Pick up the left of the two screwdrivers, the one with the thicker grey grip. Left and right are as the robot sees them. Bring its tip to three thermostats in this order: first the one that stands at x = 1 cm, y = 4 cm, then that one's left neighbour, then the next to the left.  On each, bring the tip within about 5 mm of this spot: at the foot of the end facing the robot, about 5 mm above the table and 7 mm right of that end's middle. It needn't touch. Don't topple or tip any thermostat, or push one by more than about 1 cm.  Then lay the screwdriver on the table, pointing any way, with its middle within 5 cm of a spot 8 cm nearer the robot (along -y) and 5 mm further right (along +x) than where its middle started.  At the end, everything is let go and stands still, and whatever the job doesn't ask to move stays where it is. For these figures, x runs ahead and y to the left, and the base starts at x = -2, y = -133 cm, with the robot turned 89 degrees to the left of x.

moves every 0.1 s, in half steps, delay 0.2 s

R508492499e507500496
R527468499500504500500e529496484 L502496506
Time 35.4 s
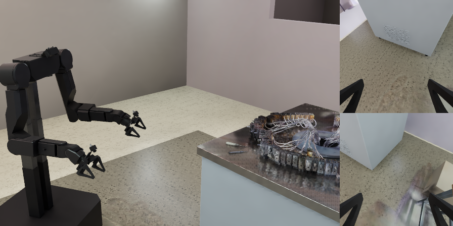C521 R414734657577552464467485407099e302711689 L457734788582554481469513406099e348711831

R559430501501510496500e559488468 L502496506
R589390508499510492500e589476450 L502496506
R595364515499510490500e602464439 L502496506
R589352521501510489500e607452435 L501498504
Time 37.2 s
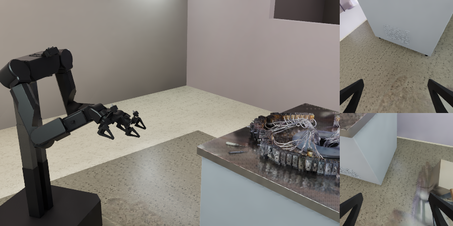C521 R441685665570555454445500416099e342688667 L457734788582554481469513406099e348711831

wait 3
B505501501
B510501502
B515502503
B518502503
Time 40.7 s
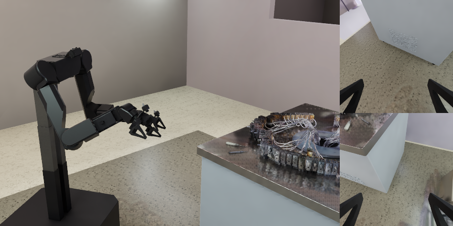C521 R481685666572554458450500414099e382688662 L491734789583554485474513404099e380711827

B521503504
B521503504
B521503503
B520503503
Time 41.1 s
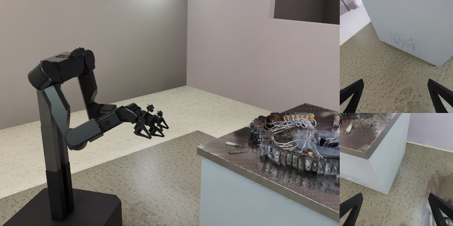C521 R486685667573554458450500413099e387688662 L495734789583554486475513404099e383711826

B520503503
B520503504
B520503504
B520503504
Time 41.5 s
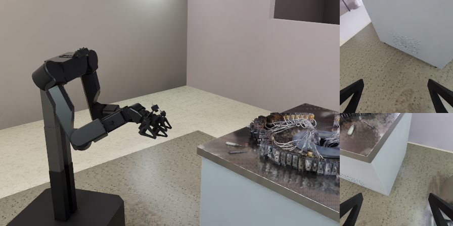C521 R492685667573554459451500413099e394688661 L501734790583554486476513404099e389711826

B521503504
B521503503
B521503503
B521503504
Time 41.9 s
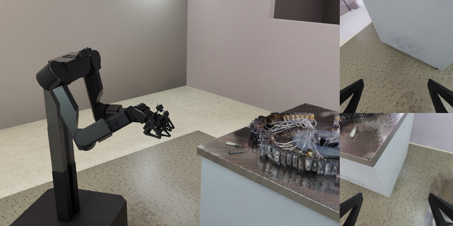C521 R498685667573554459451500413099e400688661 L505734790583554487476513404099e393711825

B520503504
B520503504
B520503504
B520503503
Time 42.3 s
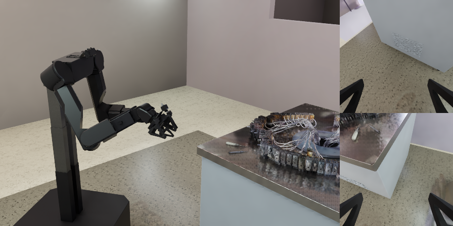C521 R504685668574554460452500412099e405688661 L510734791583554488477513404099e398711825

B520503503
B520503503
B520503504
B521503504
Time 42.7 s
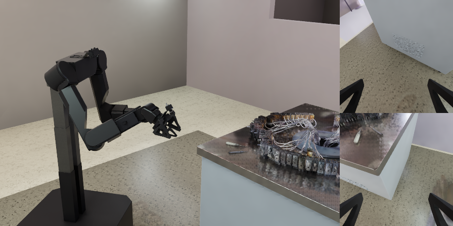C521 R509685668574554460453500412099e410688660 L514734791583554488478513403099e401711825

B521503504
B521503504
B521503504
B520503503
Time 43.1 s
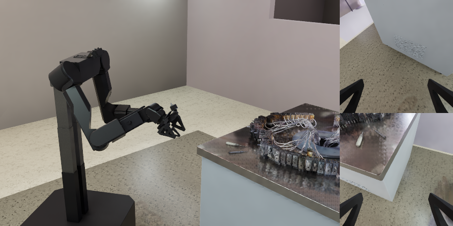C521 R515685669574554461453500412099e417688660 L520734792584554489479513403099e406711824

B520503503
B520503503
B520503504
B521503504
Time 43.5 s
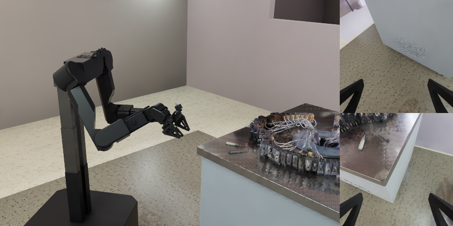C521 R520685669575554461454500411099e422688660 L524734792584554489479513403099e411711824

B521503504
B521503504
B521503503
B520503503
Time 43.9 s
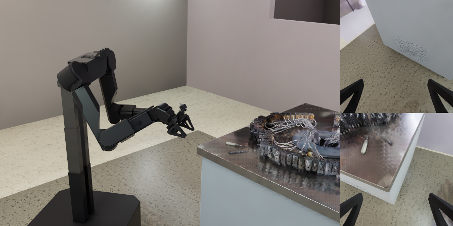C521 R526685670575554462455500411099e427688660 L528734793584554490480513403099e415711824

B520503503
B520503504
B520503504
B520503504
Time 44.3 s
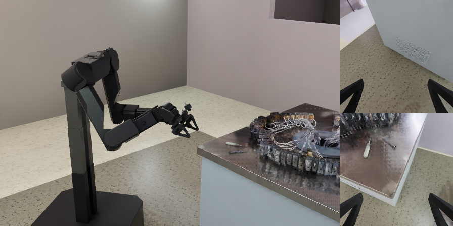C521 R532685670575554462455500411099e434688660 L534734793584554491481513403099e420711824

B521503504
B521503504
B521503503
B521503503
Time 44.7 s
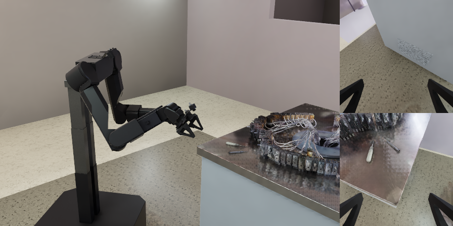C521 R537685671575554463456500410099e439688660 L538734794584554491481513403099e424711824

B520503503
B520503504
B520503504
B520503504
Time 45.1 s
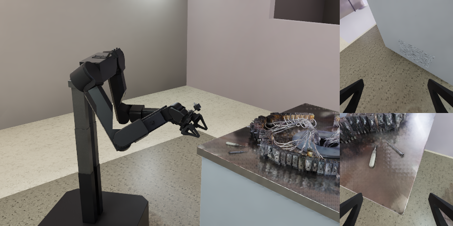C521 R542685671576554463456500410099e444688660 L543734795584554492482513403099e429711823

B521503504
B521503503
B521503503
B521503503
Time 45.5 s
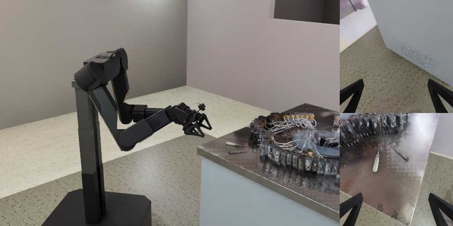C521 R548685672576554464457500410099e450688660 L547734796584554492483513402099e433711823

B520503504
B520503504
B520503504
B520503504
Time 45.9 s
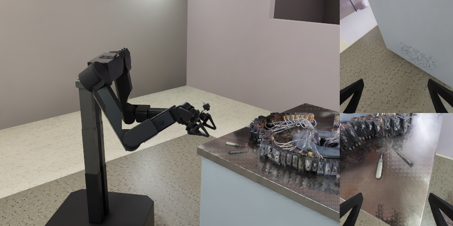C521 R554685673576554465458500409099e456688660 L552734796584554493483513402099e438711823

B520503503
B521503504
B521503504
B521503504
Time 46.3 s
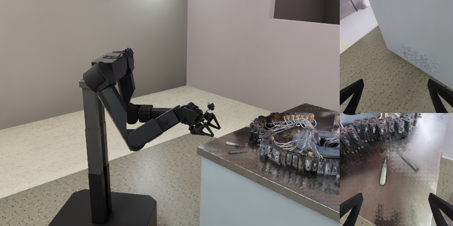C521 R559685674576554465458500409099e461688660 L557734797584554494484513402099e442711823

B521503504
B520503503
B520503503
B520503503
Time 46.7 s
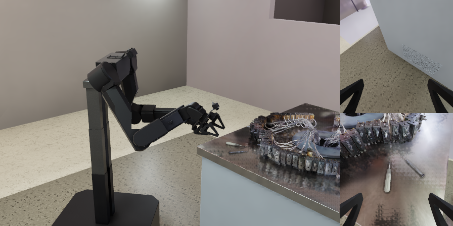C521 R565685675577554466459500409099e467688660 L561734798584554494485513402099e446711823

B520503504
B521503504
B521503504
B516502503
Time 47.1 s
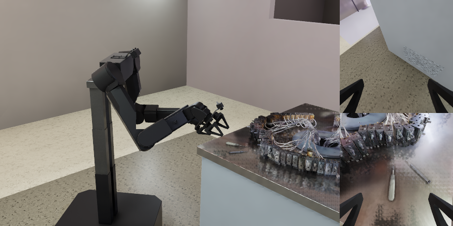C521 R571685676577554466460500408099e473688660 L567734799584554495486513402099e451711823

B511502501
B506502501
hold
hold
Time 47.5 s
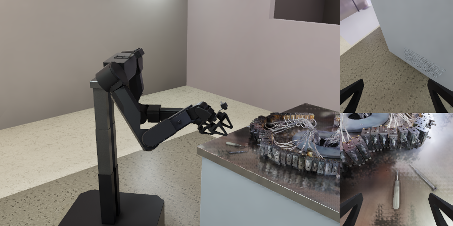C521 R574685676577554467460500408099e477688660 L569734799584554495486513402099e454711823

hold
hold
R498516498501502504460
R494532499503504506460
R503548493503504508460
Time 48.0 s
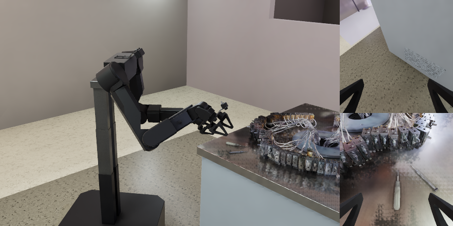C521 R574685676577554466460500408075e477688661 L570734799584554495486513402099e454711823

R511560490503504510478
R511564490504504512494
R507550493503504510500
R506540489503504508500
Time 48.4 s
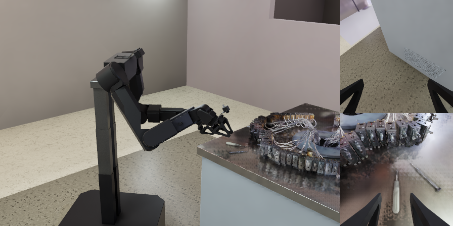C521 R576691675575557466459500409043e477688662 L570734799584554495486513402099e454711823

R507534491503504506500
R506530489503504506500
R507526493503504506500
R505524491503504506500
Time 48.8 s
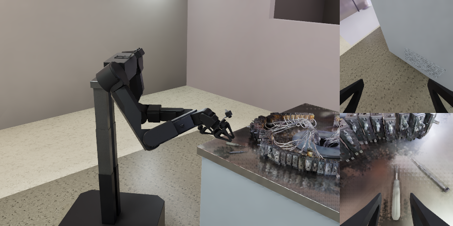C521 R578697674572560466457499410043e478689663 L570734799584554495486513402099e454711823

R507520493
R511516492
R509512493
R505508495
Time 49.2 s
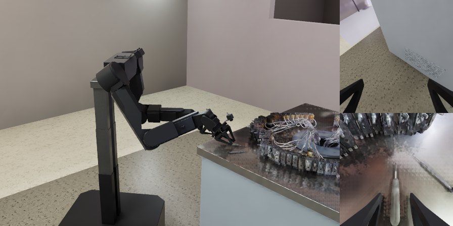C521 R579700673571561465457499410043e478689664 L570734799584554495486513402099e454711823

R503502495
R504502497
R504502497
hold
hold
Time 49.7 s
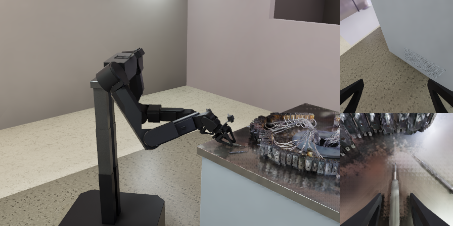C521 R579700673571562465456499410043e478689664 L570734799584554495486513402099e454711823

hold
hold
hold
R500508502500500502487
R503516504500500502487
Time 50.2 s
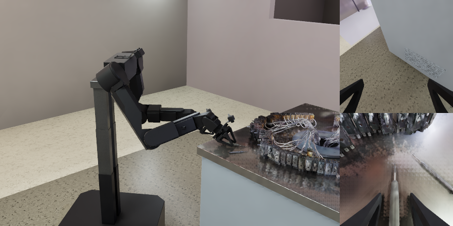C521 R580701673570562465456499410040e478689665 L570734799584554495486513402099e454711823

R500514502500500500485
R498510500500502502492
R495512497
R498510498
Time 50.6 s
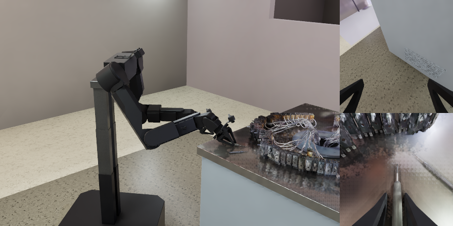C521 R580701673571561465456500410021e479689665 L570734800584554495486513402099e454711823

R498510498
R496510499
R496510499500500502478
R496510499500500502478
R498508502500500502490
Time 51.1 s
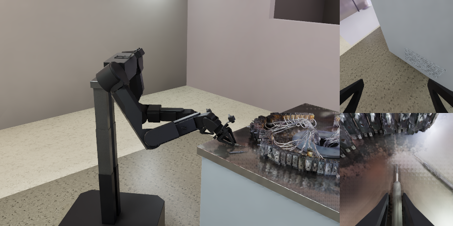C521 R580701673571561465455500411010e479689665 L570734799584554495486513402099e454711823

R498506502500500502490
R498506502500500502490
R498498502
R498490502
R502478500503496504490
R503466495503492506490
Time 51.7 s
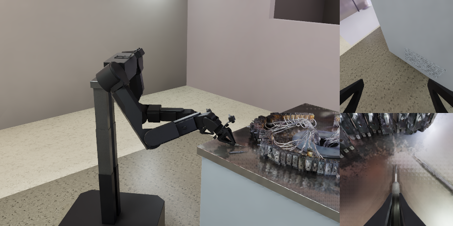C521 R580701673569563466456500410010e479688664 L570734799584554495486513402099e454711823

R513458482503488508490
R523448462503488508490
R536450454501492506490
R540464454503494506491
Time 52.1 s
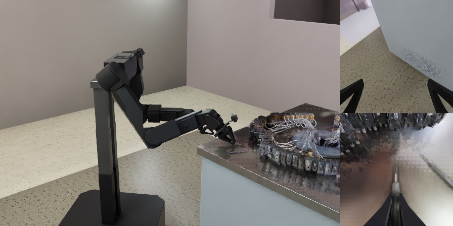C521 R582698674566571475464500407009e482685662 L570734800584554495486513402099e454711823

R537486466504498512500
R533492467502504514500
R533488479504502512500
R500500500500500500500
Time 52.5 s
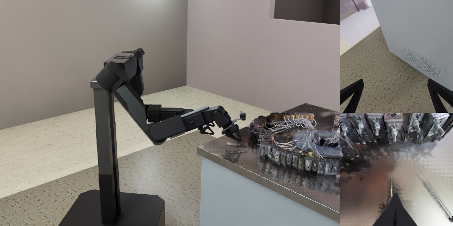C521 R588696668560577479467500406000e487678659 L570734800584554495486513402099e454711823

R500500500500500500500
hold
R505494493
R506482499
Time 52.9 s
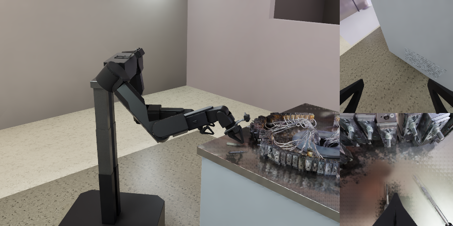C521 R589698667557580479466499406000e489676659 L570734800584554495486513402099e454711823

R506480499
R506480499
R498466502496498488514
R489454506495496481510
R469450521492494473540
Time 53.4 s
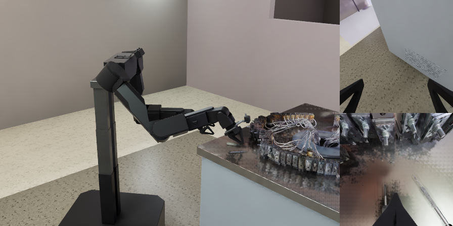C521 R590694668560578480467500405005e487677659 L570734800584554495486513402099e454711823

R446462518490496471533
R445480522492494475520
R457482523493494481500
R466484517494496485500
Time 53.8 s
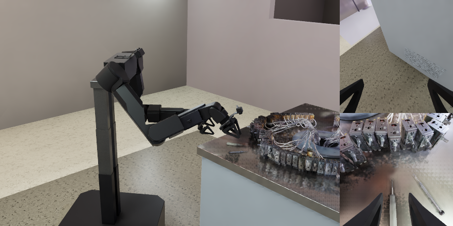C521 R582687672572565478470501405041e482681657 L570734800584554495486513402099e454711823

R471486512496498486500
R473498510495498491500
R477500507495498493500
R479500505495498495500
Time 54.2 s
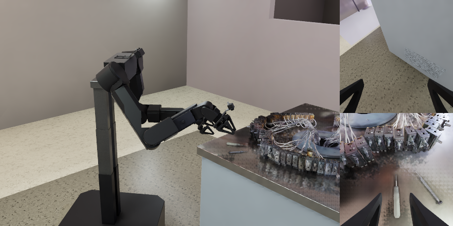C521 R578684675578559477471501404041e478685657 L570734800584554495486513402099e454711823

R481502507495498493500
R481502507495498493500
R479506509497498496500
R484504504
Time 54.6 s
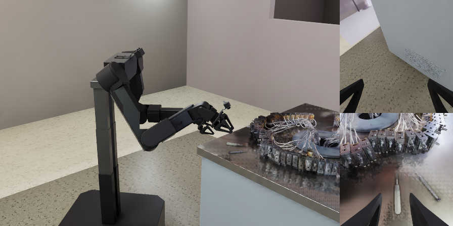C521 R576684676580555477471502404041e475687657 L570734800584554495486513402099e454711823

R490504501
R492506499
R491506497
R491506497
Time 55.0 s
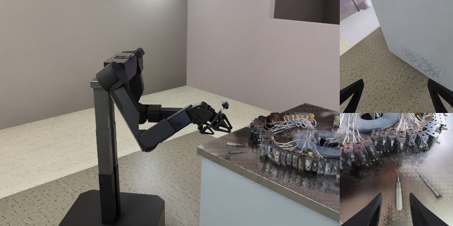C521 R575683676581554477472502404041e474687657 L570734800584554495486513402099e454711823

R492506499
R494506499
R496502501
hold
hold
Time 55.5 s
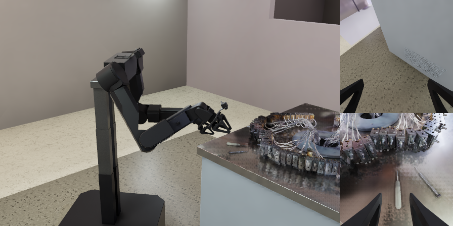C521 R575684676581554477472501404041e474688656 L570734800584554495486513402099e454711823

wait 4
R504516497
R507530495501498504500
R515548492501498510500
R522550487501500510500
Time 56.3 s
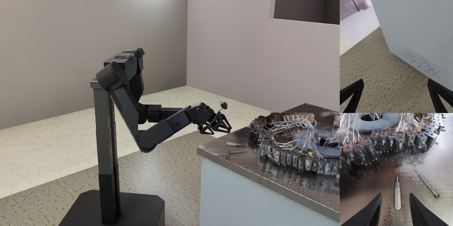C521 R575685677582553478473501404041e473688656 L570734800584554495486513402099e454711823

R522544487503502510500
R519526491503502506500
R518518495
R520514501505500503500
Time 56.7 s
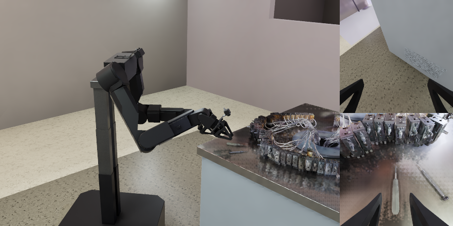C521 R577694674578558477473499404041e473688657 L570734800584554495486513402099e454711823

R519512503505500503500
R520506499
R520500499504500501500
R520502501
